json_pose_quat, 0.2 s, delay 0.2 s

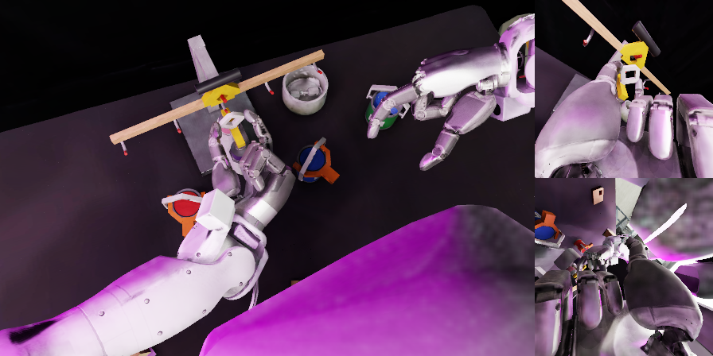R 357 -166 243, -48 60 -64, -82 -57 8, 68, tips -51 -60 196, -48 -144 201, -24 -81 96, -2 -80 90, 17 -88 80. L 492 48 192, 93 11 34, 13 -99 -1, 38, tips -45 73 188, -44 127 194, -24 86 93, -4 87 86, 15 92 76. Camera 187 88 795, 31 -10 -94, -31 -95 0
{"right": {"position": [0.357, -0.166, 0.243], "rotation": [0.163, -0.794, 0.436, 0.392], "gripper": 0.068, "thumb": [-0.051, -0.060, 0.196], "index": [-0.048, -0.144, 0.201], "middle": [-0.024, -0.081, 0.096], "ring": [-0.002, -0.080, 0.090], "little": [0.017, -0.088, 0.080]}, "left": {"position": [0.492, 0.048, 0.192], "rotation": [0.056, -0.572, -0.030, -0.818], "gripper": 0.038, "thumb": [-0.045, 0.073, 0.188], "index": [-0.044, 0.127, 0.194], "middle": [-0.024, 0.086, 0.093], "ring": [-0.004, 0.087, 0.086], "little": [0.015, 0.092, 0.076]}}

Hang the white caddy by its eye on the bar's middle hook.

{"right": {"rotation": [0.163, -0.794, 0.436, 0.391], "gripper": 0.067}, "left": {"position": [0.494, 0.048, 0.194], "rotation": [0.061, -0.572, -0.033, -0.817], "gripper": 0.025}}
